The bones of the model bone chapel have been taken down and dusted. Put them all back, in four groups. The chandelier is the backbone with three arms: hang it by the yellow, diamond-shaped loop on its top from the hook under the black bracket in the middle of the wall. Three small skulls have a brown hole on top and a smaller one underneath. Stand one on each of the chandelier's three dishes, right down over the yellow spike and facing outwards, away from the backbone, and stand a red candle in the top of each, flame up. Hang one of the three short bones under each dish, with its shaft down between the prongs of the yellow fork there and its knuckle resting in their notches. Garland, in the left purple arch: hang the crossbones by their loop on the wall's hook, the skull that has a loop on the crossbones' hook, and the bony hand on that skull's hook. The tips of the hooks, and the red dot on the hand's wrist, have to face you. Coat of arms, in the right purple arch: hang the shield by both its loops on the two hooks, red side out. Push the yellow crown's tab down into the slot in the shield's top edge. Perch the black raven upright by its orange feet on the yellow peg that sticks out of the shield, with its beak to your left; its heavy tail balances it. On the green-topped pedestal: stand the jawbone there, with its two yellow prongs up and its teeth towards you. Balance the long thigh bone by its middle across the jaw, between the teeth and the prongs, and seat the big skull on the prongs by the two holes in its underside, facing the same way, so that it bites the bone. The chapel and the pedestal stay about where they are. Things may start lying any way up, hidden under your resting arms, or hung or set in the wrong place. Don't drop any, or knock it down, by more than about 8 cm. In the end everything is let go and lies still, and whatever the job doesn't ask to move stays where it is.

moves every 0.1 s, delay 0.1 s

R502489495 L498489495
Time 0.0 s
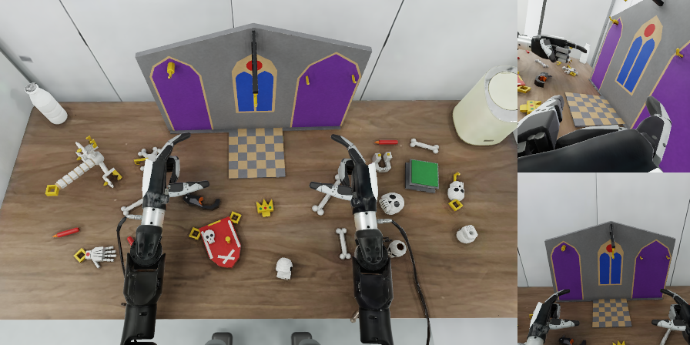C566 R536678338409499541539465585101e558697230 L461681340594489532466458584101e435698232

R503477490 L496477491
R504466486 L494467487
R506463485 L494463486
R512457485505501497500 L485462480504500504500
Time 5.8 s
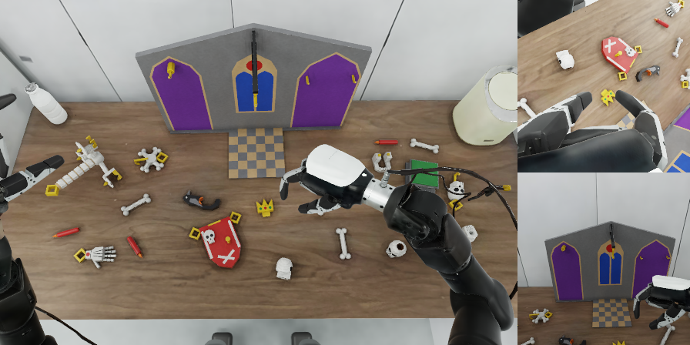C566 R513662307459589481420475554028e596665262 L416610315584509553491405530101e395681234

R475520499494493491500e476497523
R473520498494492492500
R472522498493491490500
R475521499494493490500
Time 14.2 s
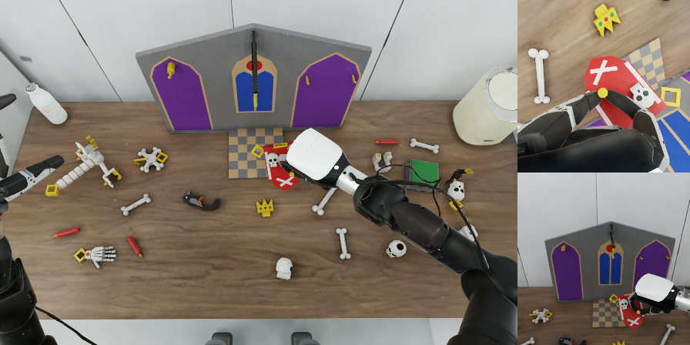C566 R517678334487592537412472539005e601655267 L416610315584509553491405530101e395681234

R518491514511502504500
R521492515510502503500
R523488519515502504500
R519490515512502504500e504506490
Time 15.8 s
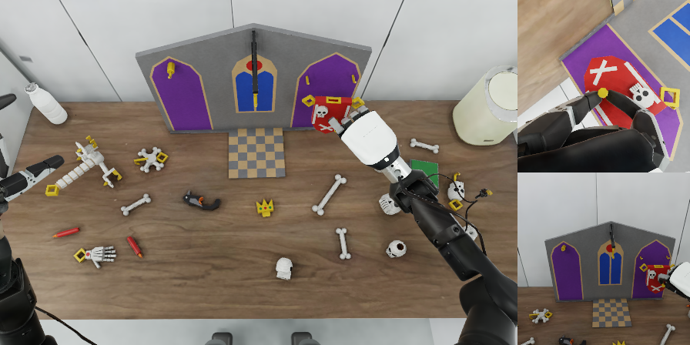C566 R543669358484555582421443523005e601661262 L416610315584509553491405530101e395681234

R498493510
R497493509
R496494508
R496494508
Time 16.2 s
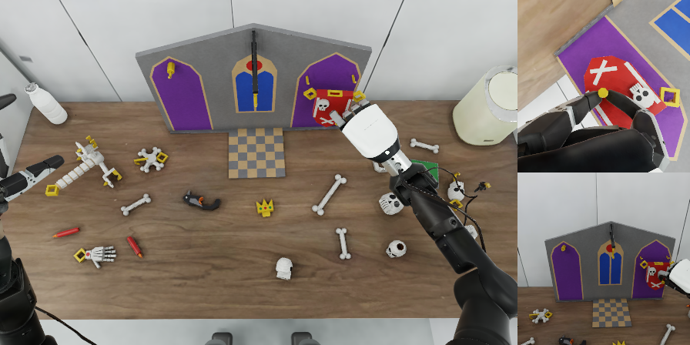C566 R544669362484554583421443523005e599660264 L416610315584509553491405530101e395681234

R496494507
R497494504
R497494501
R497494499
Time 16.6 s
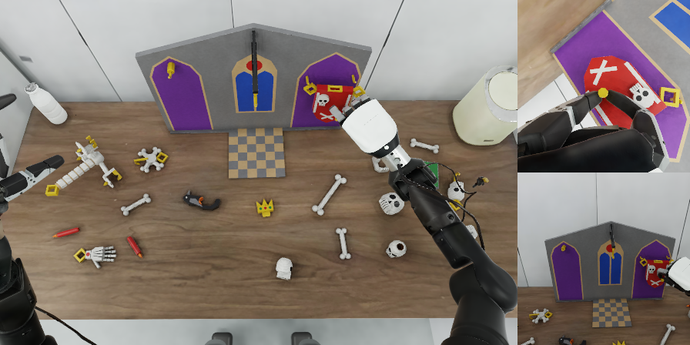C566 R544668364484554583422442523005e597660266 L416610315584509553491405530101e395681234

R497494499
R497495499
R497495499
R498495499
R498496500
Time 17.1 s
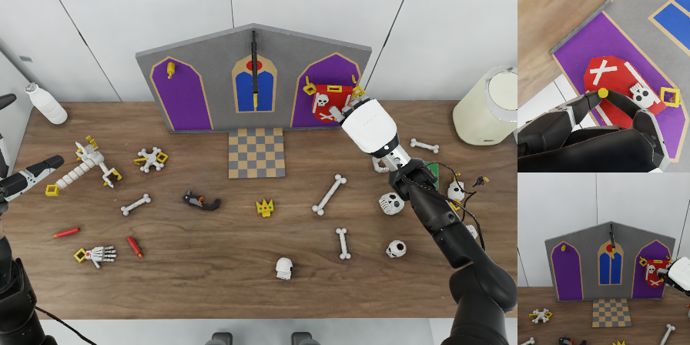C566 R543668364484554583422442522005e597660266 L416610315584509553491405530101e395681234

R499498500
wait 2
R499497501503497500500
R498496502505494500500
R499496504505493500500
R501498506504494500500
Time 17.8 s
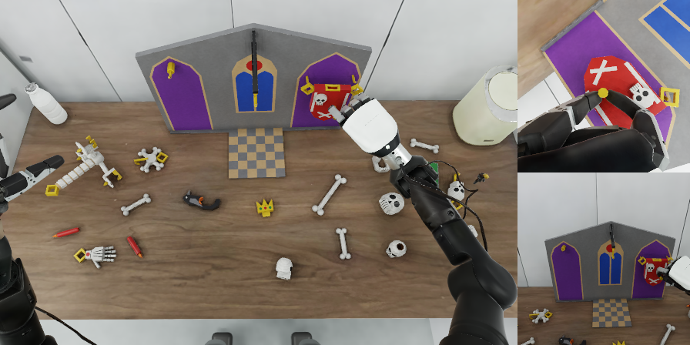C566 R542665364476548584421440512005e596659268 L416610315584509553491405530101e395681234

R503501505502497499500
R502502504
R501503501
R501503500
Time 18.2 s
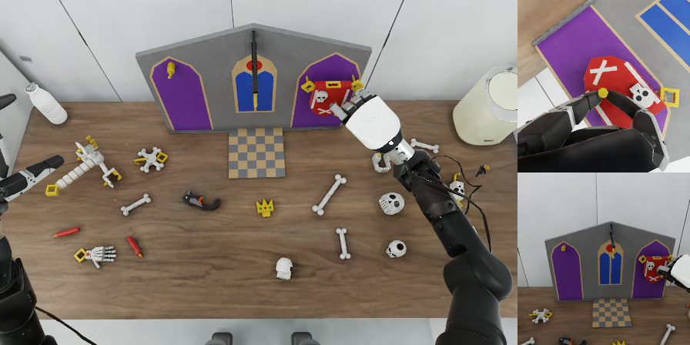C566 R542665365474546585421440508005e594657271 L416610315584509553491405530101e395681234

R501504500
R501504500
R501503500
hold
hold
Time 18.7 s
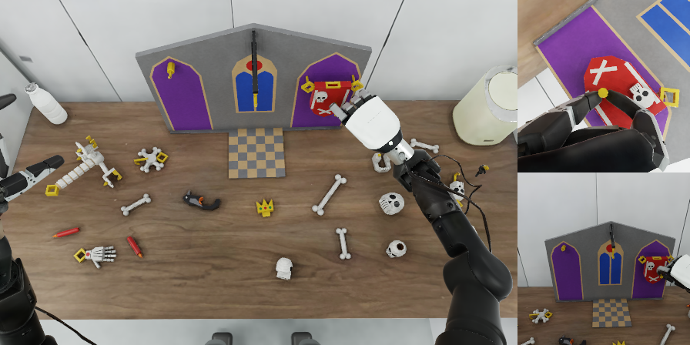C566 R542665365474547585420440509004e594657271 L416610315584509553491405530101e395681234

R501504500
R501505500
R501504500
hold
hold
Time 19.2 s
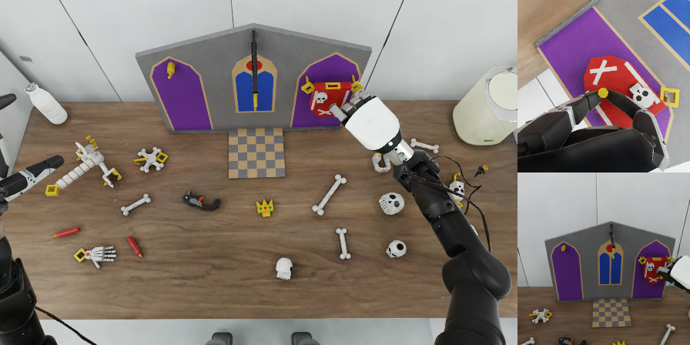C566 R543666365474547585420440509004e593658271 L416610315584509553491405530101e395681234

hold
R500501505500500499500
R500502510
R500501513
R499498514
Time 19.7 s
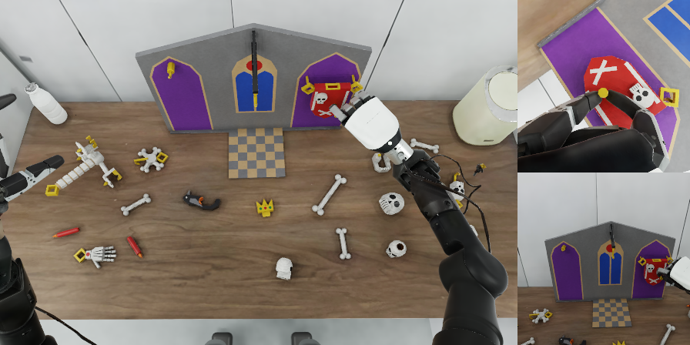C566 R543668367474547584420441508004e591657273 L416610315584509553491405530101e395681234

R499498514
R500498513
R500498510
R501501506
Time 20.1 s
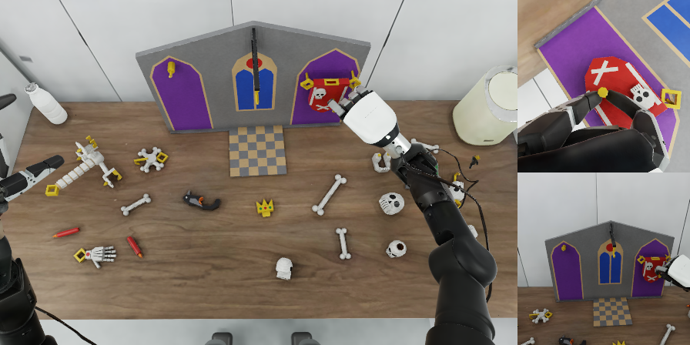C566 R542668371474547584420441508004e587656276 L416610315584509553491405530101e395681234

R502504503
R503507501499501500500
R503508500
R503507501
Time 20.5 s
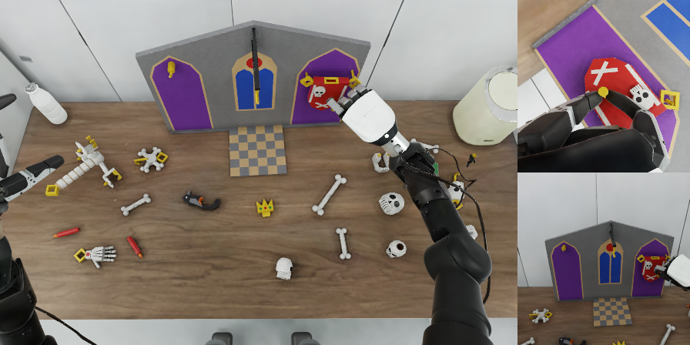C566 R542668371473546584420440508004e586656277 L416610315584509553491405530101e395681234

R503505501
R503505501
R503504501
R503504501e502496501
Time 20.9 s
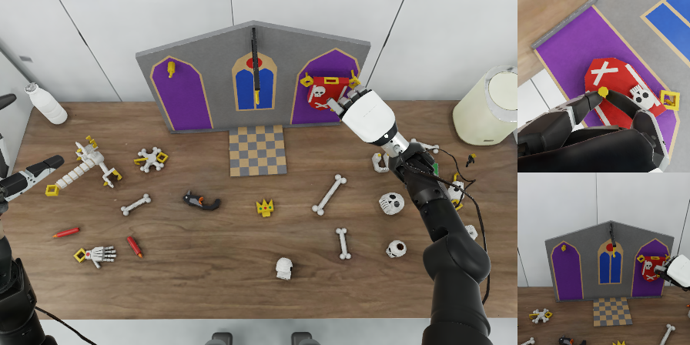C566 R542668371473546584421440507004e586656278 L416610315584509553491405530101e395681234

R503505501
R503504501
R505502501
R505501501
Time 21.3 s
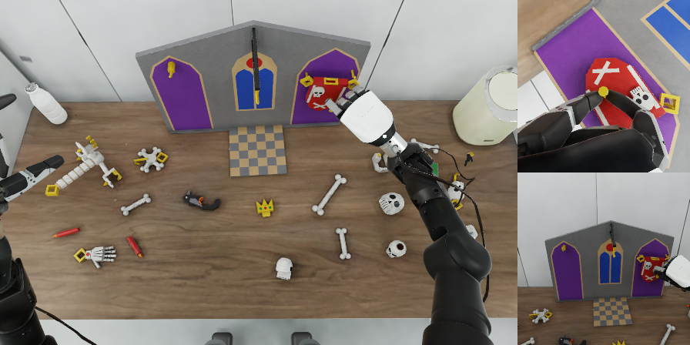C566 R541669371473547584420440508004e586655278 L416610315584509553491405530101e395681234

R504501501
R504501501
R504502501
R503502501
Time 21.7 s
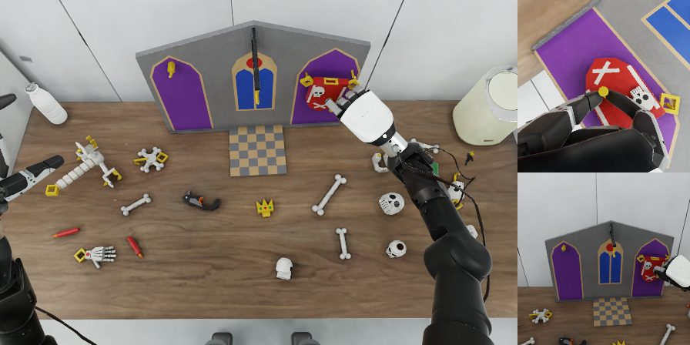C566 R541669371473547584420441507004e586655278 L416610315584509553491405530101e395681234

R503502500
R503502500
R503502500
R502501500
R502501500
R502501500
R502501500
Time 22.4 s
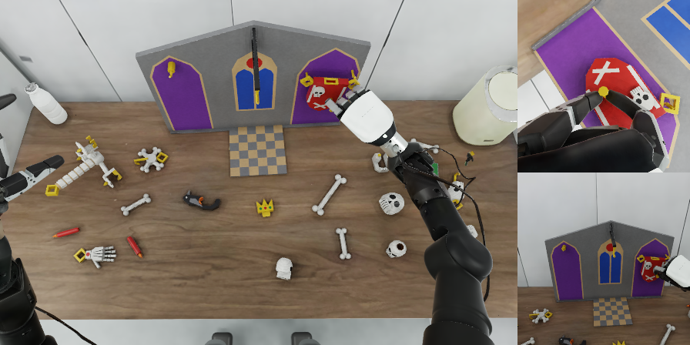C566 R541669371473547584420441508004e586655278 L416610315584509553491405530101e395681234

R502501500
R502501500
R501501500
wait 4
R500501503
R499501506500499499500
R499501505
R498500504
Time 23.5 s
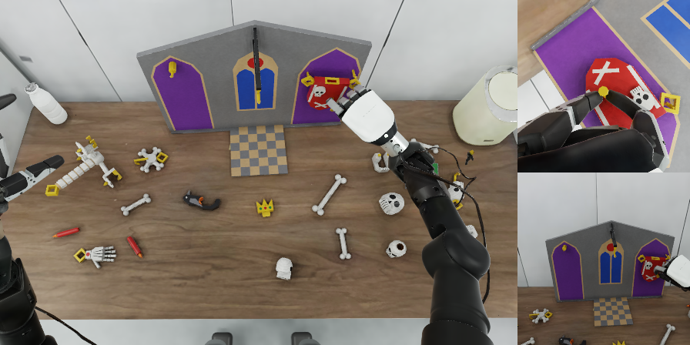C566 R542669372473547584420440507004e584654279 L416610315584509553491405530101e395681234

R497500502
R497500501
R497500501
R497500501
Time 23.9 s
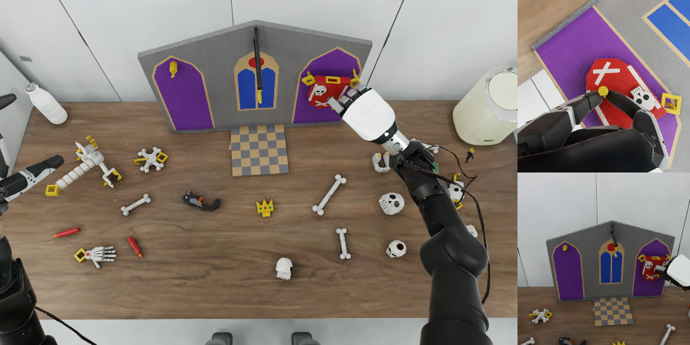C566 R542669372473547584420441508004e584654280 L416610315584509553491405530101e395681234

R497500500
R497500500
R497500500
R497500500
R498500499
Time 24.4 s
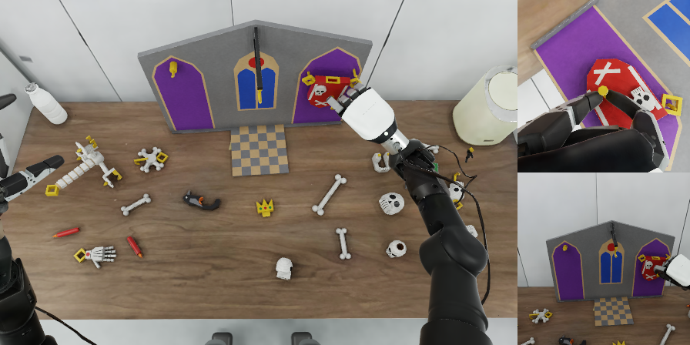C566 R542669373474547584420441508004e583654280 L416610315584509553491405530101e395681234

R498499499
R498499499
hold
hold
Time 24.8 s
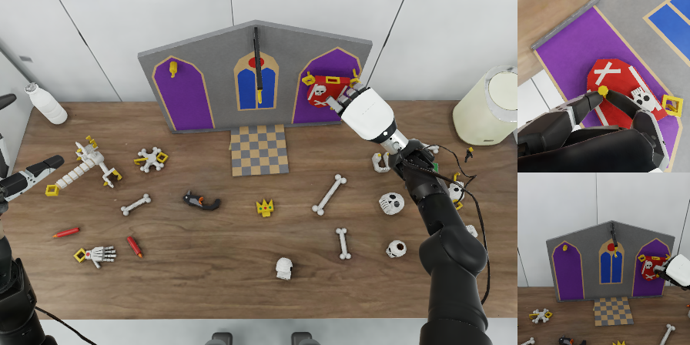C566 R542670373474548584419441508004e584654280 L416610315584509553491405530101e395681234

hold
R500498496500500501500
R502498492
R504495492499500499500
R504493494497498497500
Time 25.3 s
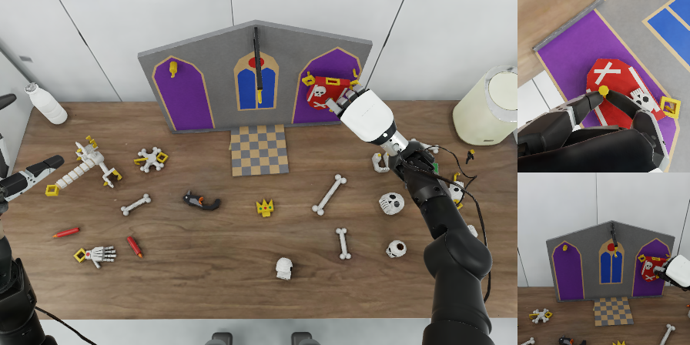C566 R542669371474549583419442508003e587653278 L416610315584509553491405530101e395681234

R506492496495497496500
R507491497495497495500
R505488498496497494500
R500483497497495495500
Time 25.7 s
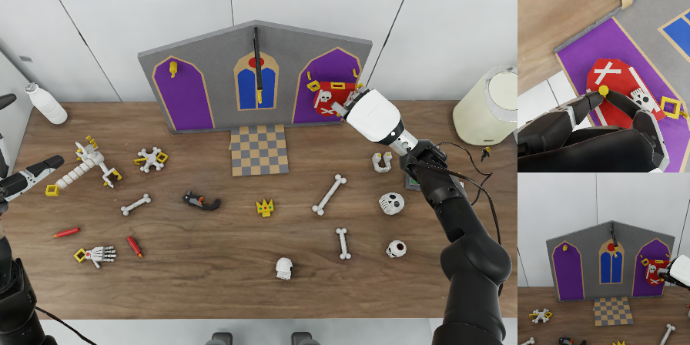C566 R547672369479559578414451513003e592650277 L416610315584509553491405530101e395681234

R494482498499496498500
R493484500501497501500e503487504
R492488500502498502500e500492504
R492490500502498501500
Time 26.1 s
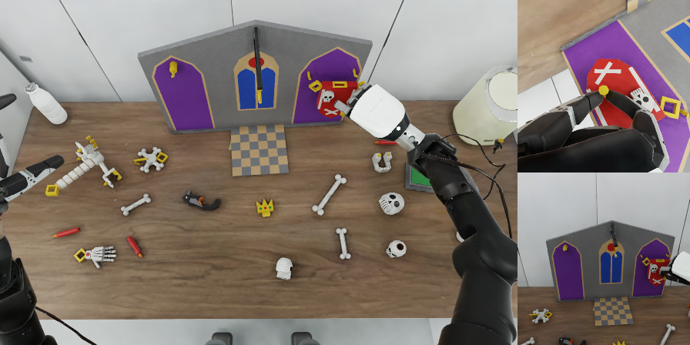C566 R547670369478562575412454512003e595647277 L416610315584509553491405530101e395681234

R493490501502498502500
R493489501502498502500
R494491500
R495495500
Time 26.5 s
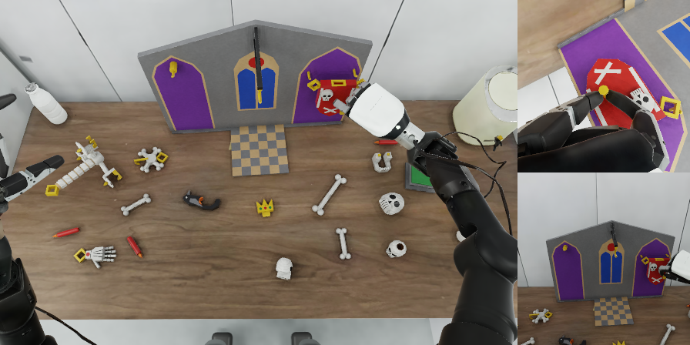C566 R546668369477561576412454511003e595646277 L416610315584509553491405530101e395681234

R498498500
hold
hold
hold
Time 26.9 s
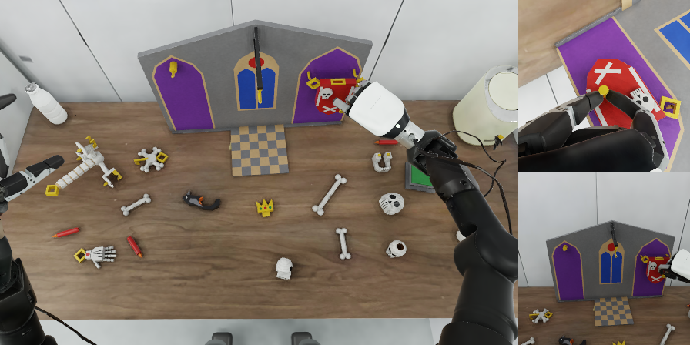C566 R546667369477561576412453511003e594645278 L416610315584509553491405530101e395681234

hold
R498499502502497500500
R496498504503495499500
R496499505503496497500
R498500504501498498500
hold
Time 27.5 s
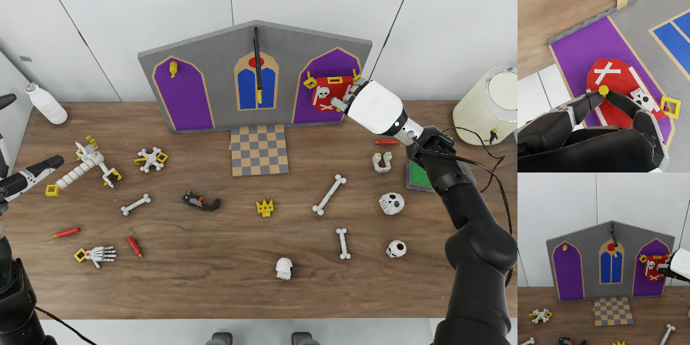C566 R544666370473558577412453504003e591644281 L416610315584509553491405530101e395681234

hold
R501502500
hold
hold
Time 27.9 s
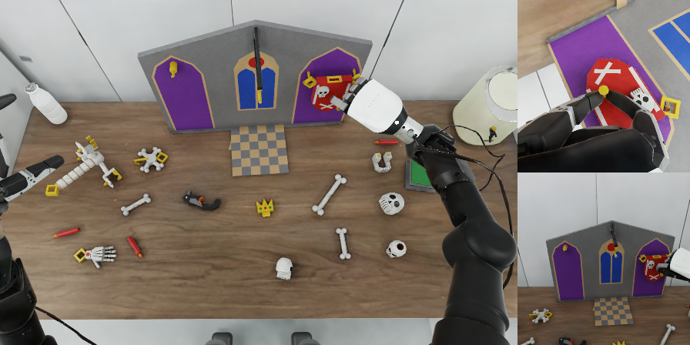C566 R544666370473558577412453504003e590644281 L416610315584509553491405530101e395681234

hold
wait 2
R499498502499501500500
R499497505497503501500
R500497506496503500500
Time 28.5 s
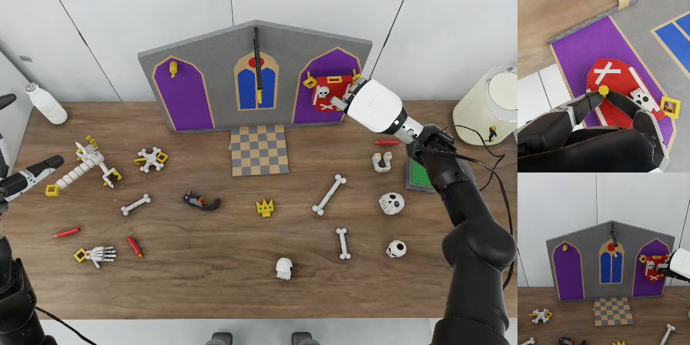C566 R544667371474560576411454506003e589644282 L416610315584509553491405530101e395681234

R500498507497502500500
R501499505
R501499503
hold
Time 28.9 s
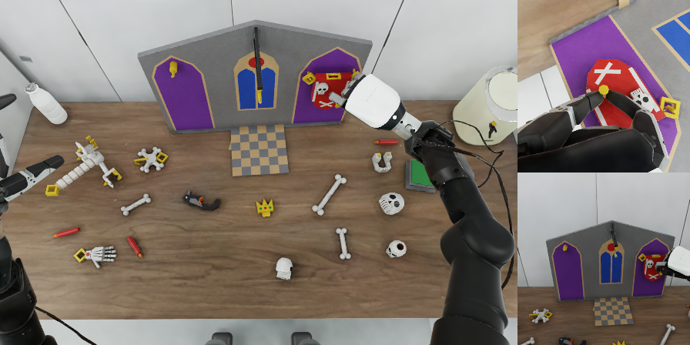C566 R544666372475562575411455508003e588643282 L416610315584509553491405530101e395681234

hold
hold
R500500502
R499500505
R499502506
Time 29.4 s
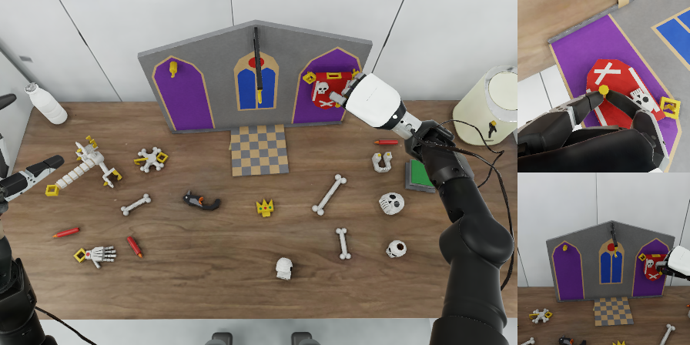C566 R544666373475561575412453509003e587643283 L416610315584509553491405530101e395681234

R498503506
R499505504
R500507502
R500505501
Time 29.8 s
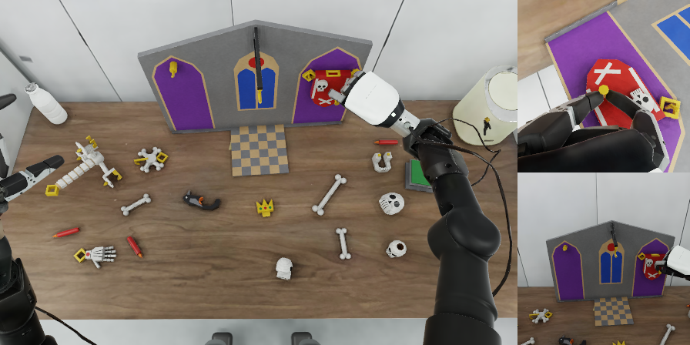C566 R544667375475561575412453508003e583643285 L416610315584509553491405530101e395681234

R500503500
hold
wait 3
R501501501500500499518
R501501501500500499518
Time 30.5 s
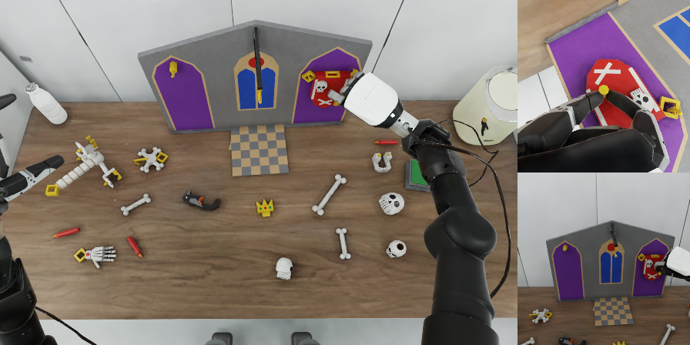C566 R544668375475561575412454508004e582643286 L416610315584509553491405530101e395681234

R500500500500500499510
hold
hold
hold
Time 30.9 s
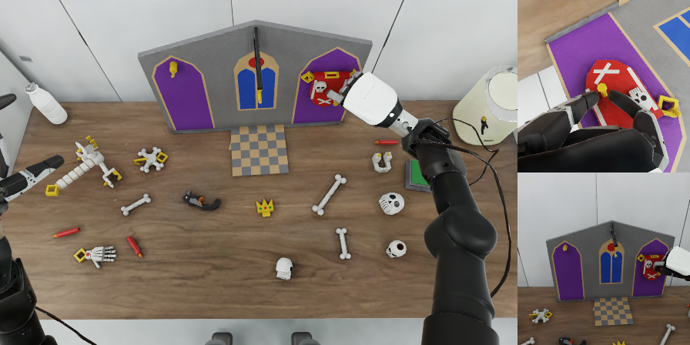C566 R543668375475562575411454508011e584643285 L416610315584509553491405530101e395681234

hold
R500499491
R499498482500501501500
R496499470
R495502464
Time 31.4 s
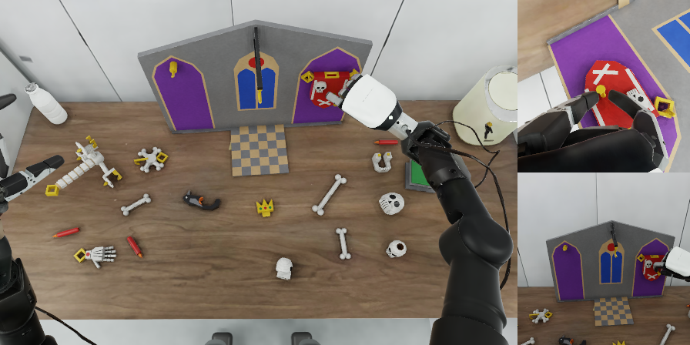C566 R543667371477562575411455510011e591644280 L416610315584509553491405530101e395681234

R489508461501497497500e534502474
R486513461503496494500e526499479
R484518462503496492500
R482520463503496492500
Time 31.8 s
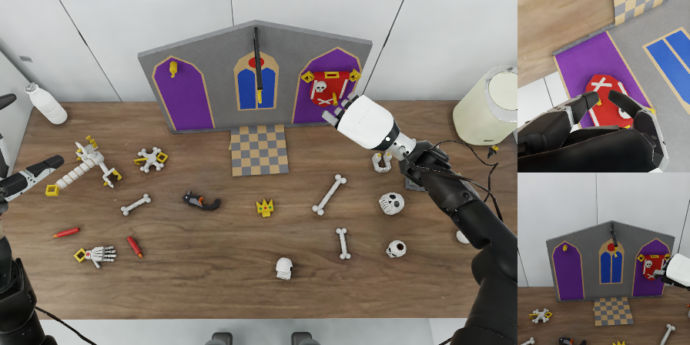C566 R538669358479559578409460506011e602645271 L416610315584509553491405530101e395681234

R481521464503496492500
R481520464503496492500
R488513476501497496500
R488513476501497496500
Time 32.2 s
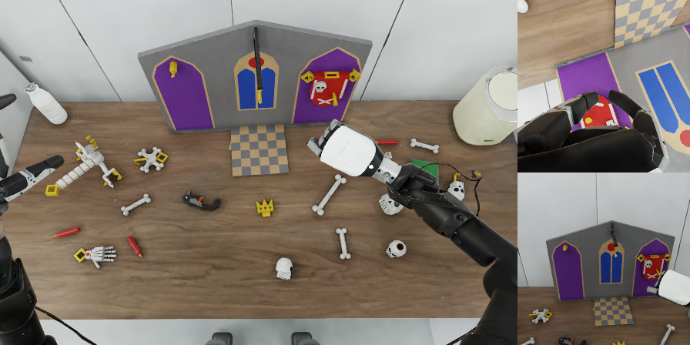C566 R531675346480558579405469499011e606647267 L416610315584509553491405530101e395681234

R486515474503497493500
R482519468504496492500
R486514476501497495500
R487514476501498496500
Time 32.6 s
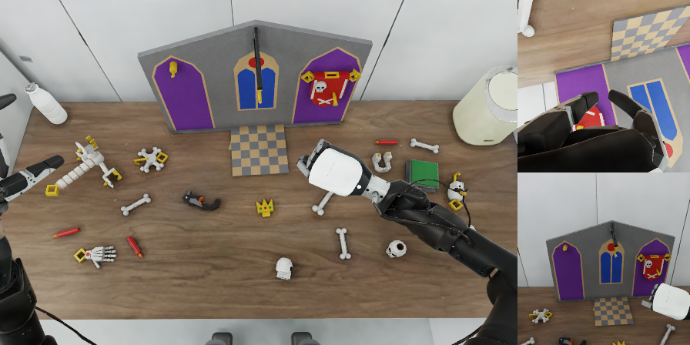C566 R526681338483556581403478495011e607649264 L416610315584509553491405530101e395681234

R485514474503497493500
R481516468503496493500
R480518466503496493500e499518488
R482516469503497494500e498521487
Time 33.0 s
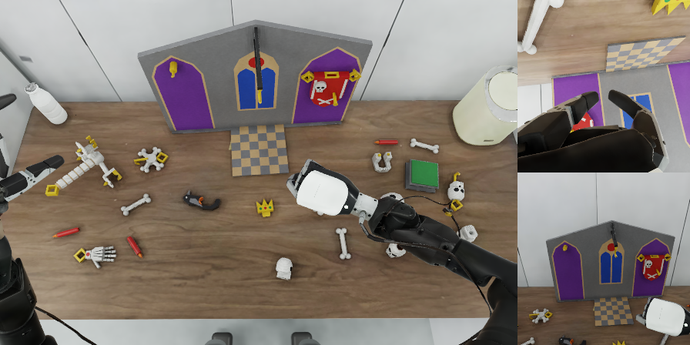C566 R522686329487552584401490491011e607652262 L416610315584509553491405530101e395681234

R484514472501497496500
R487509478501498498500
R491506485
R492505487500499499500
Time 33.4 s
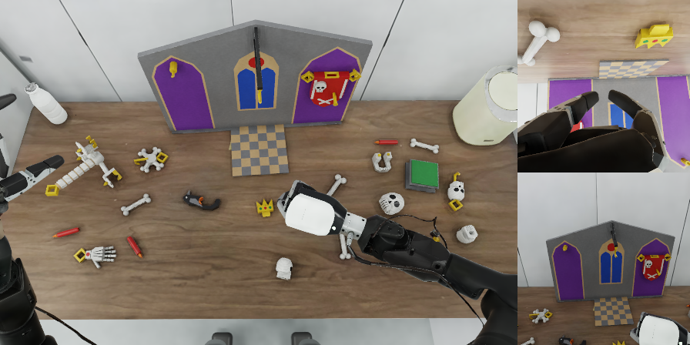C566 R517690322488551585401495489011e607656259 L416610315584509553491405530101e395681234

R493505488501499498500
R493504489e498510493
R493504490500498499500e497511493
R494505490500499499500
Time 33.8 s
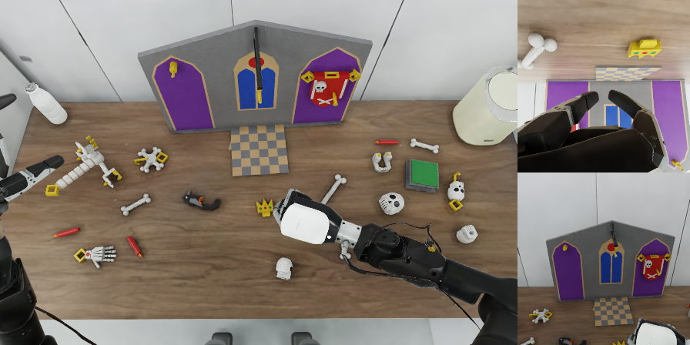C566 R515692318488550586401498487011e606658258 L416610315584509553491405530101e395681234

R495503492501500499500
R495503491501499499500
R495502492
R497501495
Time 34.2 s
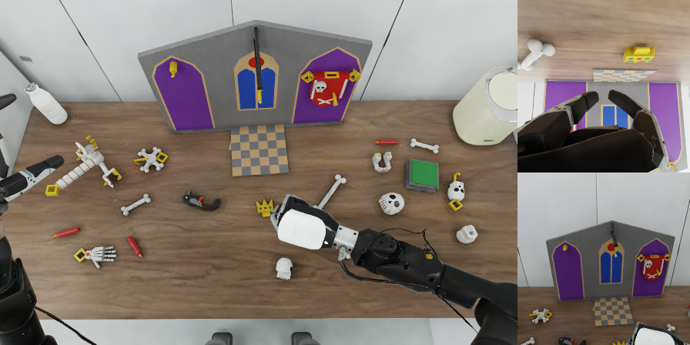C566 R514692316488549587401499487011e606660257 L416610315584509553491405530101e395681234

R498501498
R498501498
R498501498
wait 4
R486505500500500499540
